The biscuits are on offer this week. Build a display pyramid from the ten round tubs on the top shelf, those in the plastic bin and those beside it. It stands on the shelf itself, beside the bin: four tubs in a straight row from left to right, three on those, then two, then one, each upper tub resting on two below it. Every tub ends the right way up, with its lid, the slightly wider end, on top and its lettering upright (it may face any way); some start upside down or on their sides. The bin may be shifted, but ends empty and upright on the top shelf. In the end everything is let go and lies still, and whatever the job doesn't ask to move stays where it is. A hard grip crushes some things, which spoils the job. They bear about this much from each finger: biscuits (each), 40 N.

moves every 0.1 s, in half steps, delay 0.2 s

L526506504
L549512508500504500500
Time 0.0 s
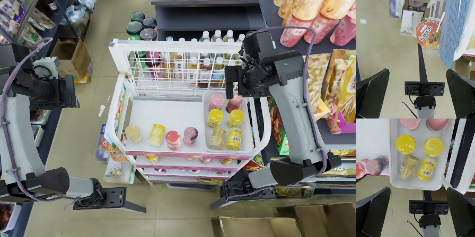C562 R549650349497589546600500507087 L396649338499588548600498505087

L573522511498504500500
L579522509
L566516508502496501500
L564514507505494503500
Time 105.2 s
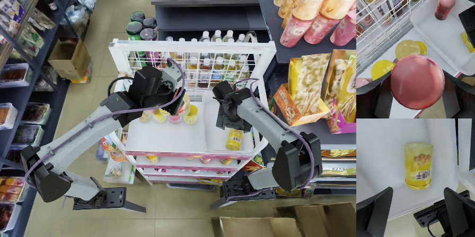C562 R554698338531593521593476471079 L493658355563553558568498427064

L488514526488502511490
L486518518492502508490
L488522517491502506490
L490522517493502506490
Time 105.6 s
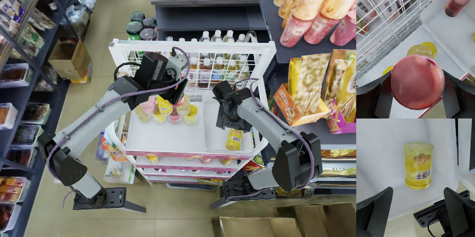C562 R554698338531593521593476471079 L492660363557560556570499429064

L493516514495502503490
L495510512
L494506510499502502490
L495506514
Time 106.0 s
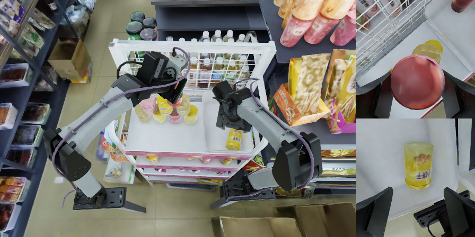C562 R554698338531593521593476471079 L491665366555564554571500429064

L496506516
L496504516
L499498511
L499494506
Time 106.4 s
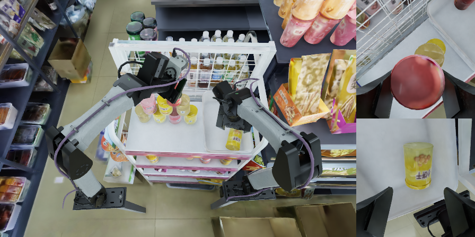C562 R554698338531593521593476471079 L490667368554565554571500429063

L499494506
L501494506
L501494506
L501494506
L499494506
L501494506
L501494504
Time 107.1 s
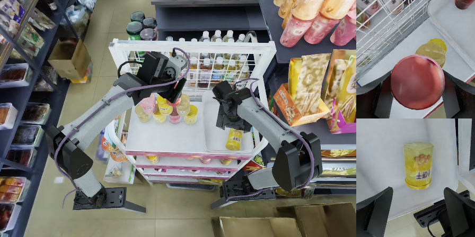C562 R554698338531593521593476471079 L490667368554565553570500429063

L502494501
L502494500
L502494500
L502496500
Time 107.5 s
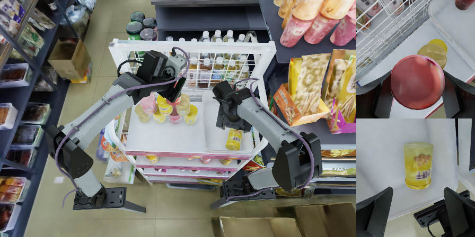C562 R554698338531593521593476471079 L490667369554565553570500429063

hold
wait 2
R500526510505498503500
R501552520509498504500
R508578515509498504500
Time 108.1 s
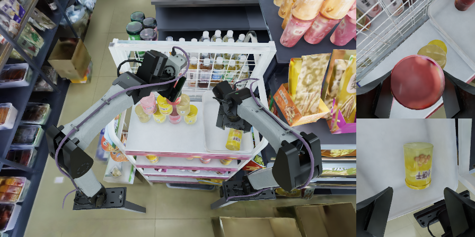C562 R554698339531593522593476471079 L490666369555564553570500428063

R514590505
R515590502
R514588505504496501500
R515574492498496499500
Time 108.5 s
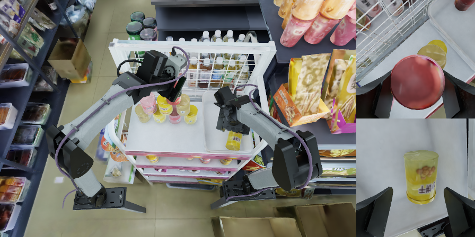C562 R556709340530592524592478469079 L490666369555564553570500428063

R517558477491496498500
R512534481493496498500
R506522484496496499500
R503516487
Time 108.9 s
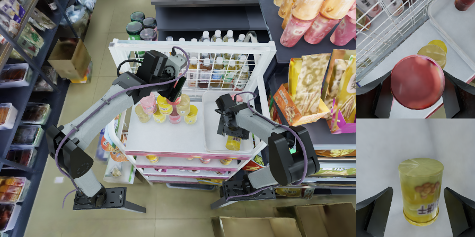C562 R558718339531592523592476469079 L490666369555564553570500428063

R502514485494496499500
R504514483494498499500
R504514483494498499500
R504512484494498499493 L500500500498500500524
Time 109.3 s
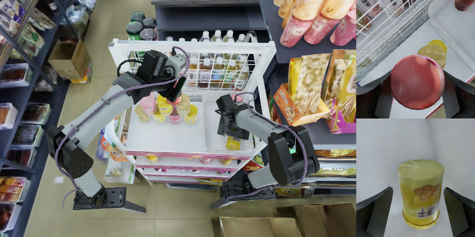C562 R558719339531592524592477469079 L490666369555564553570500428063

R501508489496498499493 L500500500498500500524
R501502496498498500486 L500500500498500500518
R501502498500500500486 L498508499
R500500500500500500486 L497512497
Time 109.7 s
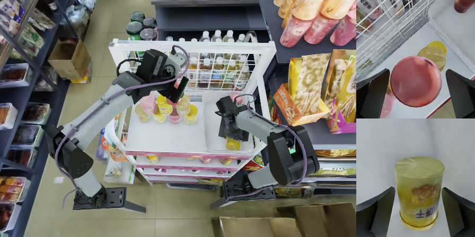C562 R559721337531593522593476471071 L490665369555563554570500428086

R500500500500500500486 L497514497
R500500500500500500493 L497512497
R500500500500500500493 L497512497
R488474503501504506493 L497480495498500500500
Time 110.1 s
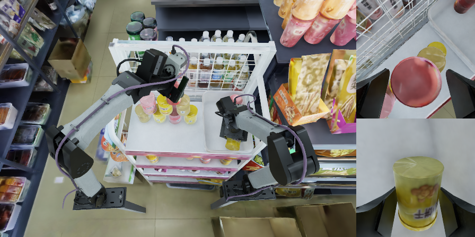C562 R559721337531593521593476471062 L490665369555563554570500428086

R479450507505508511490 L496448491497498497500
R460424514508516523490 L498404484501496485500
R449402519513524534490 L498378476503494477500
R442396514514528540490 L497386464502490467500
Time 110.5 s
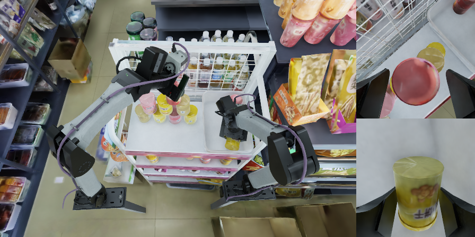C562 R558719337529593521593478471062 L491661369556563554570499428086

R444402506512532542490 L497390453502486458500
R442410500509534543490 L492408442505484452500
R440412500509534545490 L492414436511482446500
R437410503511534547490 L496434435516480440500
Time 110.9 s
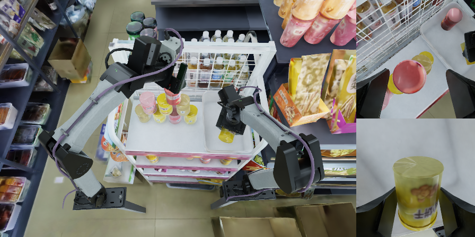C562 R549707342514595526592497460062 L491647367561554558573490432086

R433406504512534549490 L504446439522478437500
R427402504512534549490 L501462446524474438500
R422402503514532548490 L497464453526470438500
R436420499512526538490 L496452474526474448500
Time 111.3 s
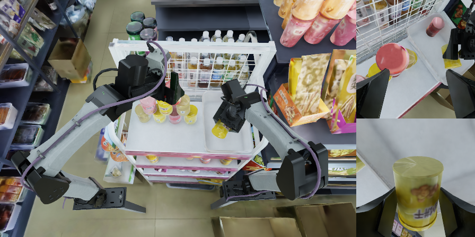C562 R541697343500595530583517447062 L490647354567541562574474438086

R433420496512524538490 L494448475526472448500
R429416497512524538490 L490450469528468446500
R434418498511522536490 L487462464523472451500
R430408499514524540490 L484462461521468450500
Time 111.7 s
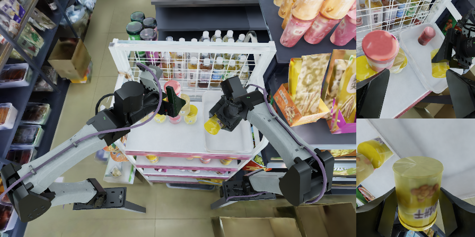C562 R533689344489593534572532438062 L491650347567525570574464443086

R428406499514526542490 L483458463522464445500
R434410500513524538490 L481462465521468452500
R433406504516524541490 L479468472519466450500
R434404508516524541490 L475464481519462450500
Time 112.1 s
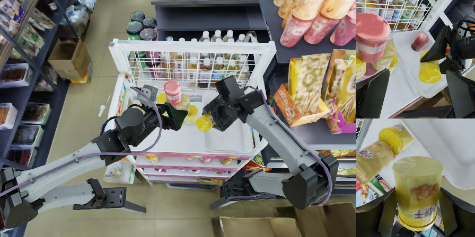C562 R523682343480590539562542433062 L493655338563511577572456447086

R434402508518524541490 L474468478517464451500
R448412513519518535490 L474464488513470460500
R455414517520518532490 L471466499509472463500
R459418518520518530490 L474476502508474467500
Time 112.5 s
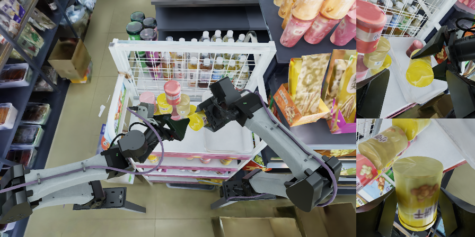C562 R515677341473587541550549429062 L494656333556498583570448451086

R459416516522516530490 L481494497506480474500
R463416517523514527490 L483500496505482478500
R470418520523514525490 L481496497503484481500
R472420519522514523490 L483494496503484481500
